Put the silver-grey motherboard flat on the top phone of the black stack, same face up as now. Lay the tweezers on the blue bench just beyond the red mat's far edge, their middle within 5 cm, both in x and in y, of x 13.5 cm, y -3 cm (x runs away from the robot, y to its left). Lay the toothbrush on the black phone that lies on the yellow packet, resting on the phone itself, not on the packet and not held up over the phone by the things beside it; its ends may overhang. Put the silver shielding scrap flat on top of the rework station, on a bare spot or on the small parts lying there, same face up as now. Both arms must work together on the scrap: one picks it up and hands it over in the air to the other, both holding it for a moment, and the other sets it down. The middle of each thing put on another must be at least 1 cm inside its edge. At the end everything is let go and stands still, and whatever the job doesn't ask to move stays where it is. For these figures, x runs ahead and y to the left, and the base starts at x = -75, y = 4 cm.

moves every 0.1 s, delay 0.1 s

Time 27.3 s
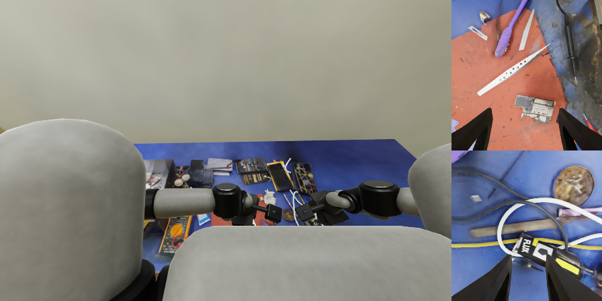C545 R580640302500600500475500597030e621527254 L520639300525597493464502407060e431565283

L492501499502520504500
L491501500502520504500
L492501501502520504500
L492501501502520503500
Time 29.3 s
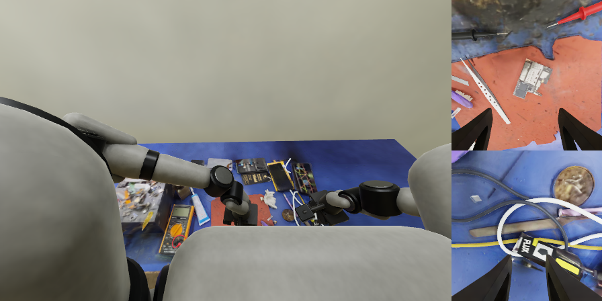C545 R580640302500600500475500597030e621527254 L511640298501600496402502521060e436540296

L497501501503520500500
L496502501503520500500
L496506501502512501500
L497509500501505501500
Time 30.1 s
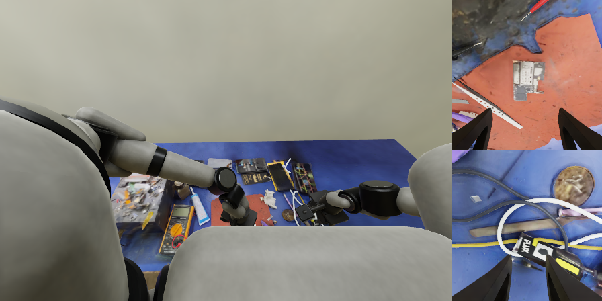C545 R580640302500600500475500597030e621527254 L510644299501600501412500548060e440539298

L498509498
L498506498
L499503498
L499501498
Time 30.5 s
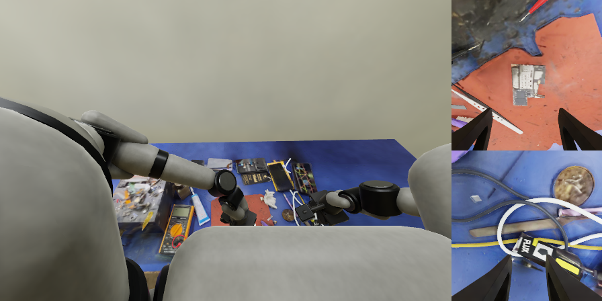C545 R580640302500600500475500597030e621527254 L509646299501600501413500549060e441541298

L499501498
hold
L499501499
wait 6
L498511500
L497520500500501500500
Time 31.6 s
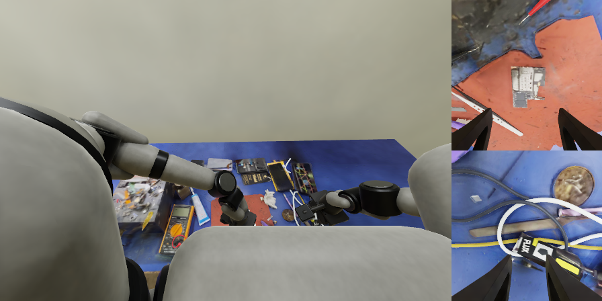C545 R580640302500600500475500597030e621527254 L509647299501600501413500549060e441542299

L497523498
L500517498
L501513499
L500509499
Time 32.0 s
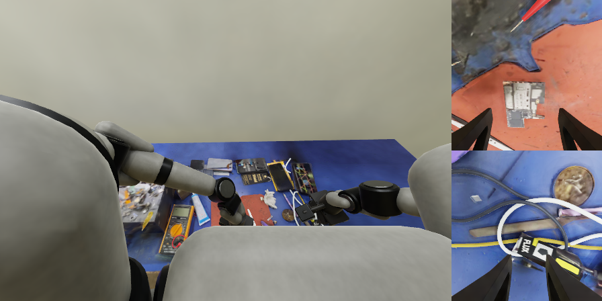C545 R580640302500600500475500597030e621527254 L508655298500600501414500551060e442546299

L501507500
L501507501
L501507501
L501507500
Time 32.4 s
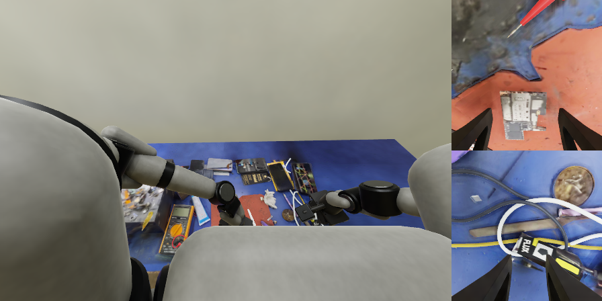C545 R580640302500600500475500597030e621527254 L508659298500600500414500551060e443549299

L502504500
L501503501
L501503501
L500502501
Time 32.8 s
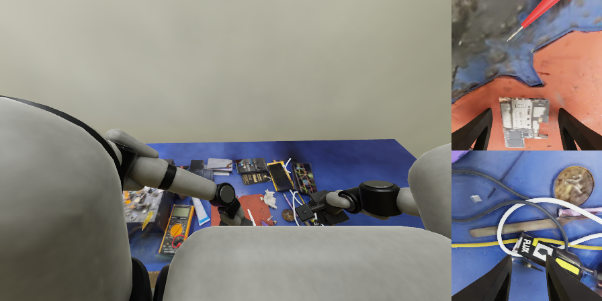C545 R580640302500600500475500597030e621527254 L508661298500600500414500551060e444550299

hold
hold
hold
L501500501500500500475
L501500501500500500475
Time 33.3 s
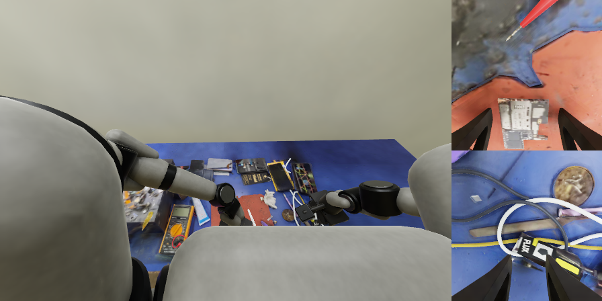C545 R580640302500600500475500597030e621527254 L508661298500600500414500551055e444550299

L500500501500500500485
L498498500500500501493
L498498501500499501493
L498498501500499501493
L499484501
L499470501
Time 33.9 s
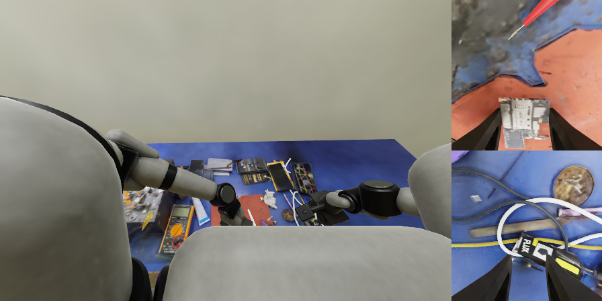C545 R580640302500600500475500597030e621527254 L508661298500600500414500551043e444550299

L497463508501496500490
L493467515501491501490
L489478522501485501490
L491486527502480500490
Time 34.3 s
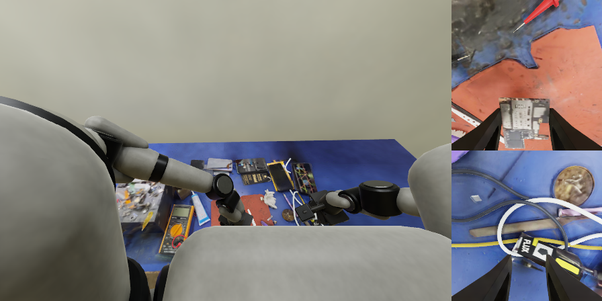C545 R580640302500600500475500597030e621527254 L507650299500600499410501544042e440543298

L488493526501478501490
L488493525500479501490
L490494525500479501490
Re495495502 L489495525500478501490
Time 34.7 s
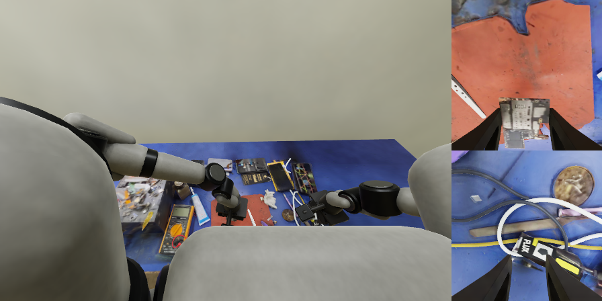C545 R580640302500600500475500597030e621527254 L504646309501600500402501517042e436540296

R497500498501492499500e495495502 L488495525500478501490
R495498504503484498500 L487495524500478501490
R490496508505480499500 L487495524500478501490
R490500496501481499500 L487495524500479501490
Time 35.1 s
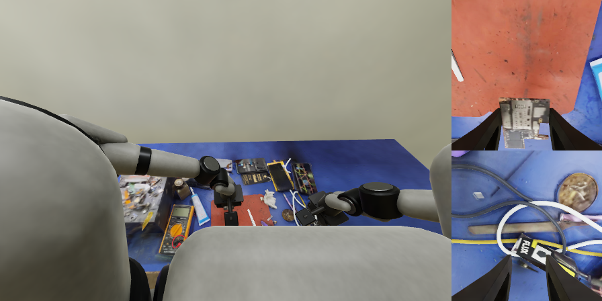C545 R579640302502600502462499593030e620526255 L501645318501600500401501488042e433540294

R489502491500481499500 L488495524500479501490
R489501492500481499500 L488495524500478501490
R488501493500481499500 L488495523499478501490
R487500493501481499500 L488495523499479500490
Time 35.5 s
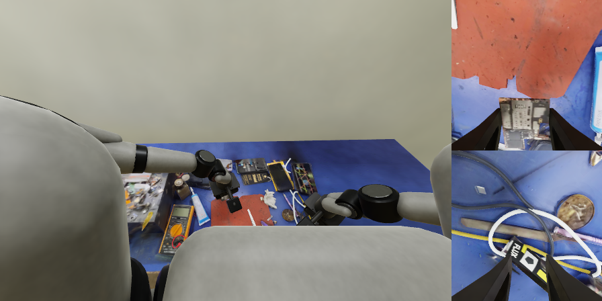C545 R576640301503600504440499580030e620526255 L498643328501600501409501460042e432541293

R487500493501481499500e496497505 L488495524499479500490
R487500492500481499500e495496506 L488495523499478501504
R492499500502480498500 L488495522499478501500
R493498505504480498500 L489495521499479500490
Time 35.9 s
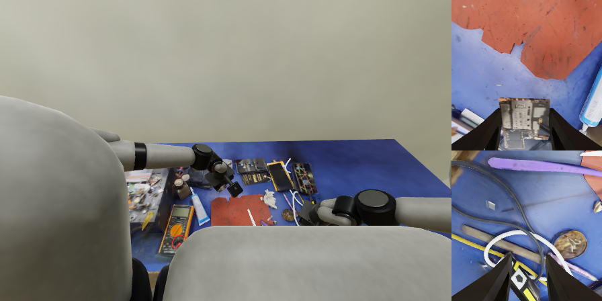C545 R571641296502600504421499562030e619526256 L493642338501600501425501434042e432543293

R492501497502481498500 L489495521499479500490
R492503492501481498500 L488496521499479501504
R492502492500481498500 L489497520499480500500
R492502493500481498500 L489497520499480500490
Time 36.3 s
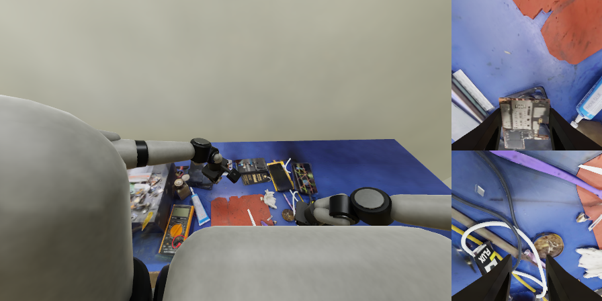C545 R567641297502600509408498539030e619527257 L489641347500600501447501415042e432545294

R493502494501480499500 L487498519499479500490
R493503492501480499500 L488498519499479500504
R493502493501481500500 L487498518499479499500
R491502493502481500500e495496509 L487499517499479499490
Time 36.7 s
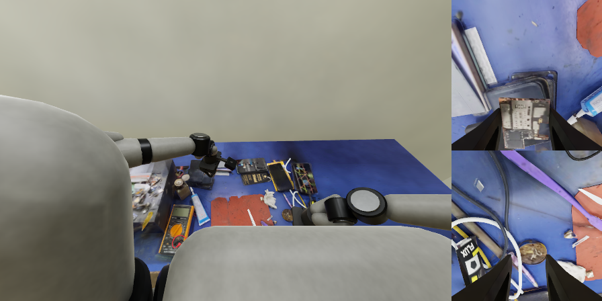C545 R563641295501599511401499513030e618528259 L483641355500600501473501404042e433548295

R492502493502480500500e494496510 L485499517500479500490
R492501496502479499500 L485500517500479500504
R492499500503480500500 L486500518500479499500
R492501496502481500500 L485500518500479499490
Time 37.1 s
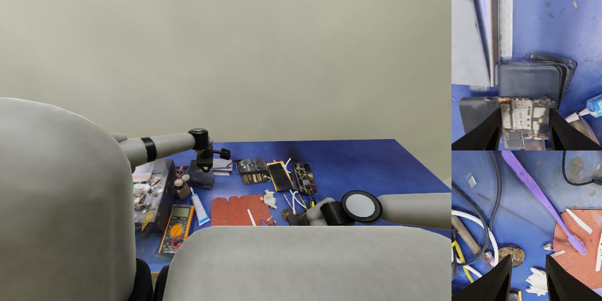C545 R559642293497599513401498487030e617528261 L477641362499600501503501400042e435551296

R493502493501481499500 L485501517500480499490
R493503491500480499500 L486501517500480499504
R493503492501480499500 L487502516500479499500
R494503492501480499500 L489503515500479499490
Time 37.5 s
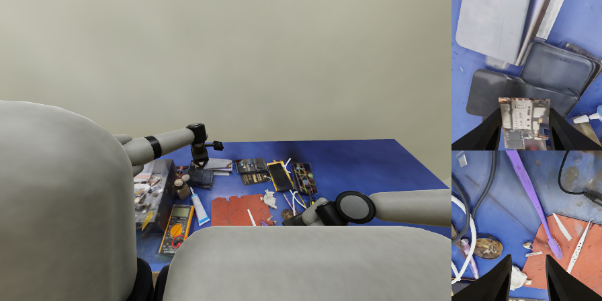C545 R555642292492599515408499462030e616529264 L469642369499600501531501405042e439555298

R495503492501482499500 L495512509499488498490
R498503495501485499500 L500518504499496498504
R500504495500488499500 L502519501
R502503496500491499500e495495509 L503512502501500499490
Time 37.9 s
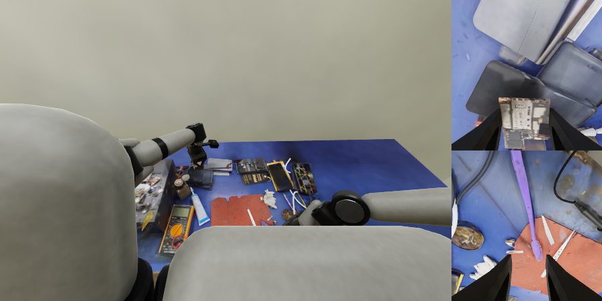C545 R551642291489598515418499443030e615531267 L466648372500600499546500411042e443559300

R503507496499495498500e495498509 L503504504
R503509499500497498500 L503501504501501499504
R502510498 L502500504
R503510497 L502500503500500499490
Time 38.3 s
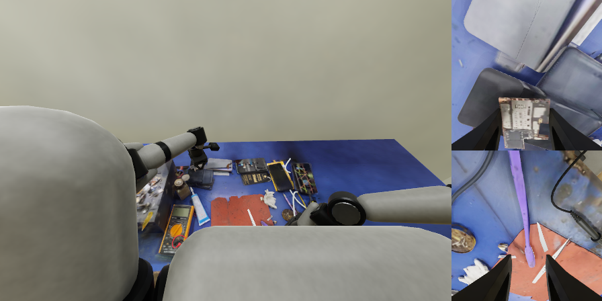C545 R551644289488598513421499438030e614531269 L467651372500600500546500411042e445561300

R504510498500498499500 L502500503
R504510498 L502500503501501499504
R503510498 L502501502
R503507498 L501500502501500499490
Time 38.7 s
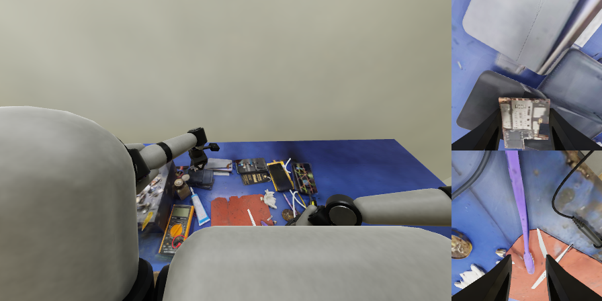C545 R551648289488598513422499438030e613534270 L467652372500600500546500411042e446562300

R504503499 L501498503
R504501500 L501496504501500499504
R504501500 L501496503
R504501500 L501496503500500499490
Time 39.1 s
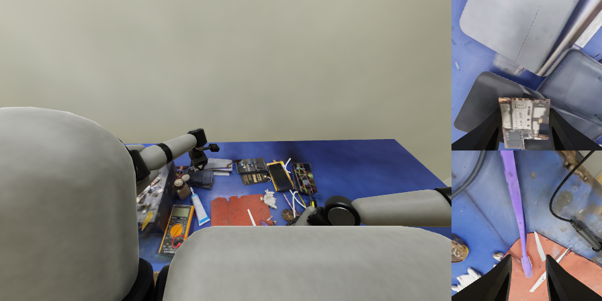C545 R550649288488598513422498438030e613535271 L467653372500600500546500411042e446562300

R504501500 L501496503
R504501500 L502497503500501499504
R502500501 L502497502
L501498501500500500490
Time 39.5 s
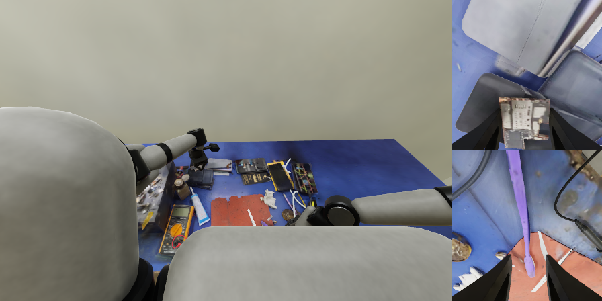C545 R551649289488598514422500437030e613535271 L467653373501600500545500411042e446562300

R501500498 L500498501
hold
L500499500500500500504
hold
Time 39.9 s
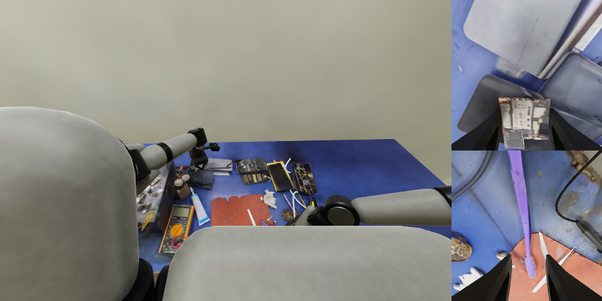C545 R551649289489598514422500437030e613534271 L467652373501600500545500411042e446562300

L499499500500500500490
hold
L499499500500500500504
L500499500500500500514
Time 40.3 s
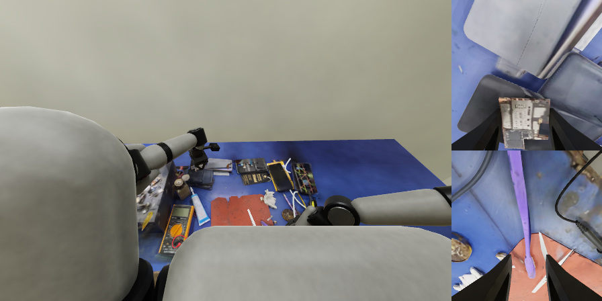C545 R551649289489598514422500437030e613534271 L467652373501600500545500411042e446562300

L500499500500500500513
L500499500500500500510
hold
hold
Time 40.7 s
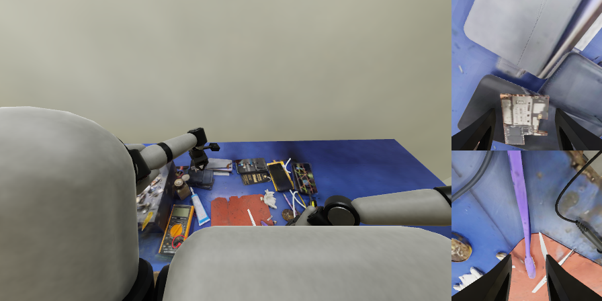C545 R551649289489598514422500437030e613534271 L467652373501600500545500411054e446562300

hold
L500485499
L500470499
L498468502
L499476495501506501500
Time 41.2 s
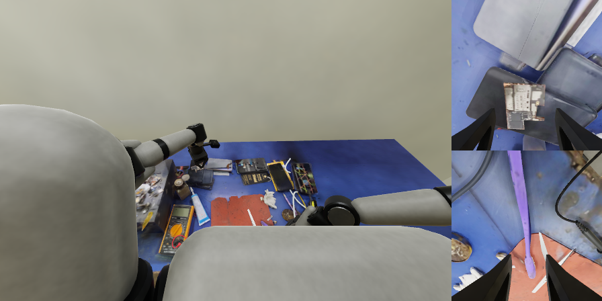C545 R551649289489598514422500437030e613534271 L468645374501600501545500411054e443559300

L501483485499511501500
L502492478498516500500
L501495482500518500500
L502497481500519500500
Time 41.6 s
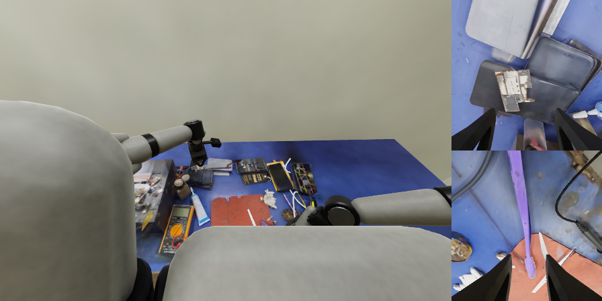C545 R551649289489598514422500437030e613534271 L469639369501600501530501405054e437553297

L503499479499519500500
L502498480500520500500
L501497480500520501500
L502498480500519501500
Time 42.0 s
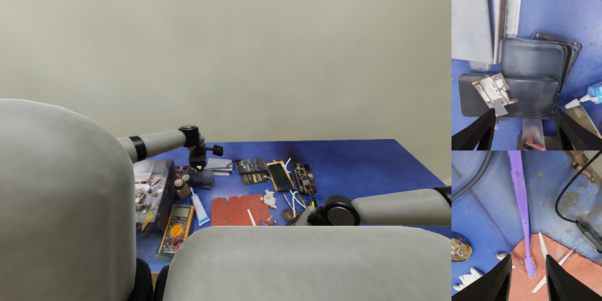C545 R551649289489598514422500437030e613534271 L471638361501600501503500400054e431548293

L503498480500519500500
L504498480500520500500
L502498480500519500500
L503498480500519500500
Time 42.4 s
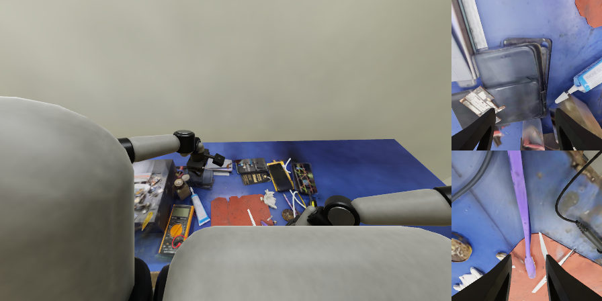C545 R551649289489598514422500437030e613534271 L472638353501600500476501403054e427544289

L503497480500519500500
L503498480500520500500
L504497481500519500500
L504498480500519500500
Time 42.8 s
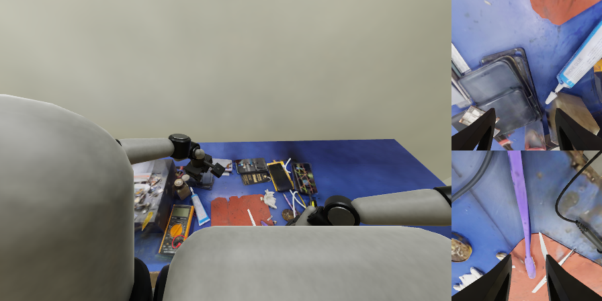C545 R551649289489598514422500437030e613534271 L473637345500600500450500413054e424540286

L505497480501520500500
R502514499500495500500 L505498481501519499500
R504527499500491499500 L504498483500517499500
R503526496499492499500 L503498488500512499500
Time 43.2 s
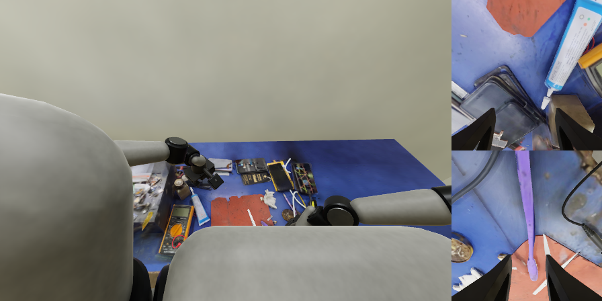C545 R553652290489598515425502434030e613536272 L475636338500600500429500429054e422536284

R496516494499496501500 L504498486500513499500
R496512496 L506498482500517499500
R498511496 L506499480500518500500
R497507496 L505498484500515499500
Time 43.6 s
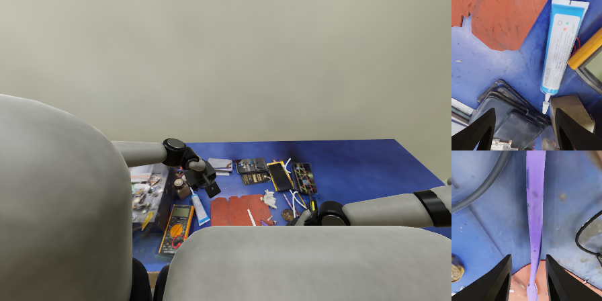C545 R554659290489598514429502430030e611541275 L476636332500600500416500445054e422534283

R496504498e495501507 L504498487500512499500
R498503499e495499507 L502499492500507499500
L503499492500506499500
R497499503 L503499491500507499500
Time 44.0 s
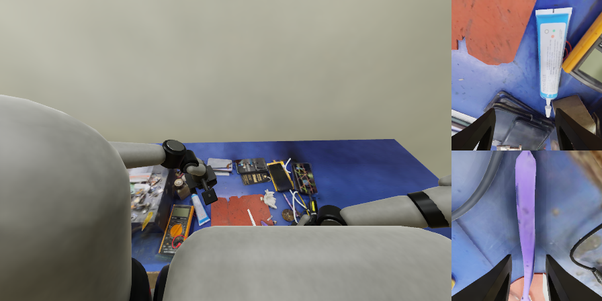C545 R553661288489598514429502429030e610542276 L477635329499600501409500458054e421532282

R497500500 L504499489499508499500
R498501500 L504500490499508499500
L504499490500508499500
L504499491500506499500
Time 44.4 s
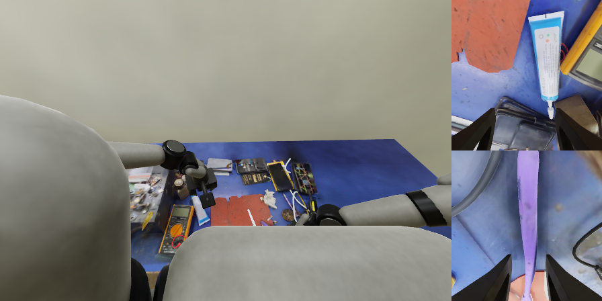C545 R553661289489598514429502429030e610542276 L477635326499600501406500467054e421532282

L502499494
Re497498504 L501500498
Re497498504 L501500497
L502500497
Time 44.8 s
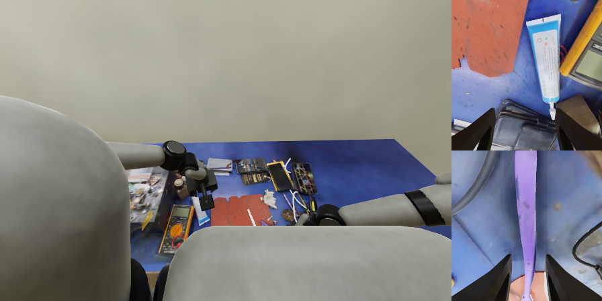C545 R553662289488598513429501430030e609542277 L478635325499600501405500470054e421531281

L502500497
L501500497
hold
hold
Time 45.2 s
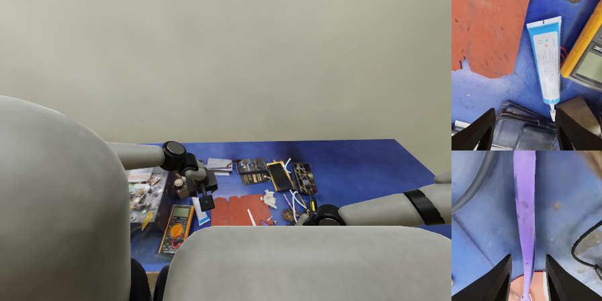C545 R552662289488598514429501430030e609542277 L478635325500600501404500470054e421531281

hold
hold
hold
hold
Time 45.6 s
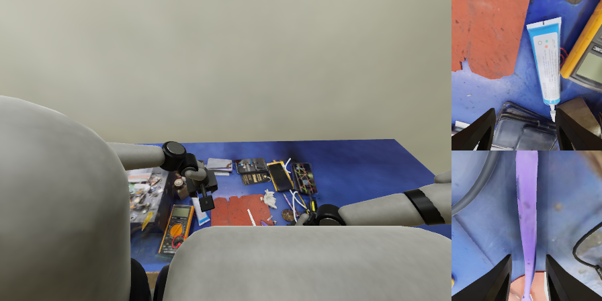C545 R553662289488598513429501430030e609542277 L478635324500600501404500471054e421531281

hold
R500500500500500500470 L500500500500500500477
R500500500500500500470 L500500500500500500477
R500499500499500500484 L500500500500500500487
R500499500499500500489
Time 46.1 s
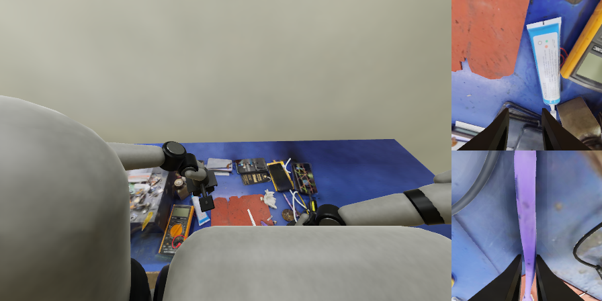C545 R553662289488598513429501430012e609542277 L478635324500600501404500471030e421531281

R500499501500500500489
R500499501501500500489
R500487501
R500474500
R500466509500502500490
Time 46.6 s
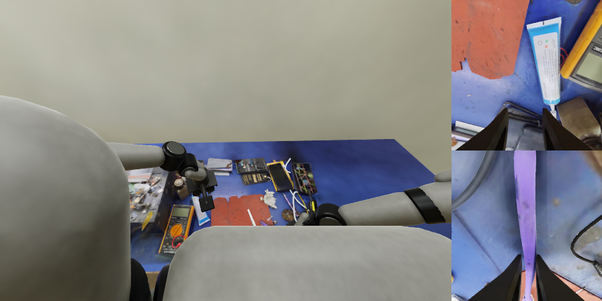C545 R552659289487598513429500429012e609540277 L478635324500600501404500471031e421531281

R506467516500505500490
R506474517500505500490
R504482525501506500490
R505488532500508500490
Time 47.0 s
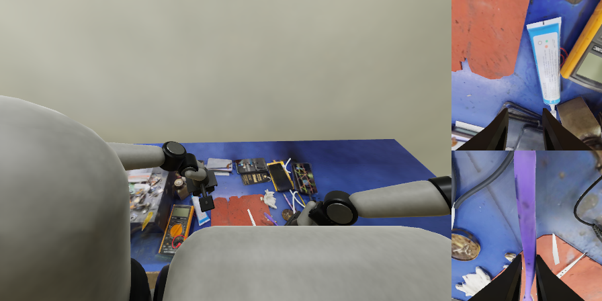C545 R554649293489599513425500433012e611531275 L478635324500600501404500471031e421531281

R507489538500509501490
R507493525501506500490
R506494523501506500490
R506494528500508500490
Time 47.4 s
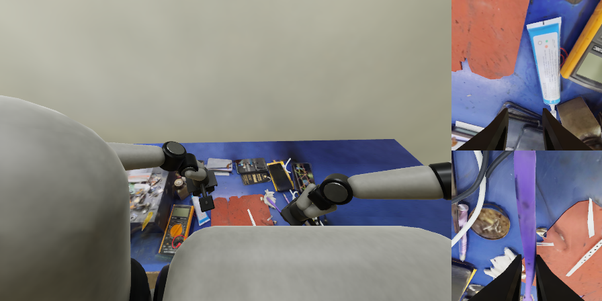C545 R556646305490598514419500442012e611530276 L478635325500600501404500471031e421531281

R510492540501510499490
R504493525500505500490
R503496522500505500490 L512501496
R505498528499508501490 L525503492
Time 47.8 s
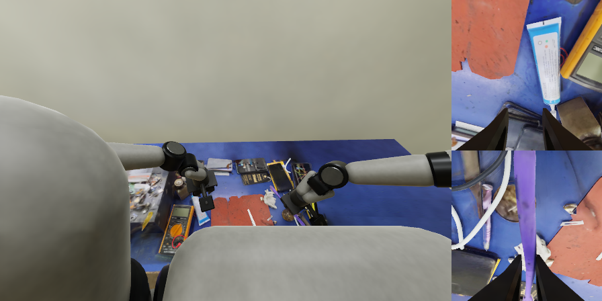C545 R560644315492599515413501450012e610529277 L478635324500600501404500471031e421532282

R508497540501510500490 L535504489
R504498524500505500490 L524502492
R502501519499505500490 L521502493
R504503526499508501490 L523503493
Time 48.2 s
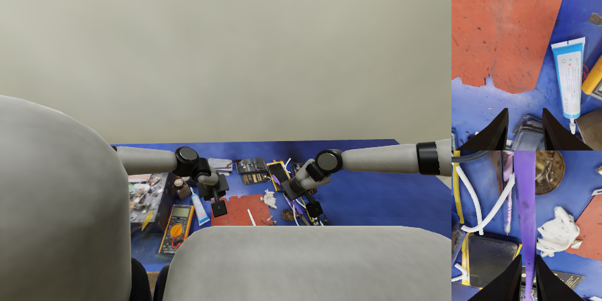C545 R563643327494598517409502460012e608531281 L488636321501600501404501471031e424535285

R507502538501510501490 L534504488
R503502522500506500490 L524503491
R501505518499505501490 L521503493
R504507525498507501490 L523503493
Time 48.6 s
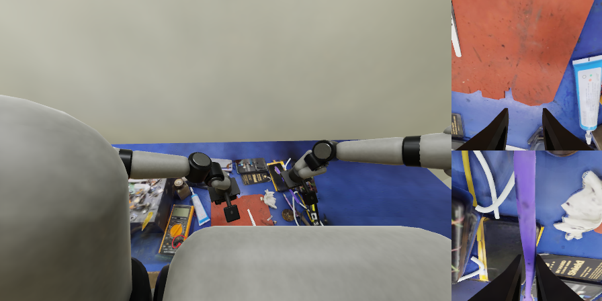C545 R566644339496598518405502470012e606534285 L498638318501600501404501471031e427540288

R508506537500510500490 L533504488
R501503522500506501490 L524501491
R498509515499504501490 L524502492499501500500
R503515519498506500490 L527504491
